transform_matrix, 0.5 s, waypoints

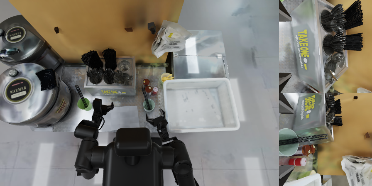R 304 -124 182, 91 38 -15, 36 -92 -14, 107. L 358 227 237, 80 -10 -59, -13 -99 -1, 107. Camera 69 -36 1334, 30 1 -95, 1 -100 -1
right matrix: 0.188 0.364 0.912 0.304 -0.072 -0.921 0.382 -0.124 0.979 -0.138 -0.147 0.182; gripper: 0.107
left matrix: 0.579 -0.133 0.804 0.358 -0.082 -0.991 -0.104 0.227 0.811 -0.006 -0.585 0.237; gripper: 0.107

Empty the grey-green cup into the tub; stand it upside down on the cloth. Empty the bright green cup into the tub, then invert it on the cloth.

right matrix: 0.139 0.219 0.966 0.288 -0.025 -0.974 0.225 -0.113 0.990 -0.055 -0.130 0.095
left matrix: 0.534 -0.088 0.841 0.356 -0.072 -0.996 -0.058 0.233 0.842 -0.030 -0.538 0.233
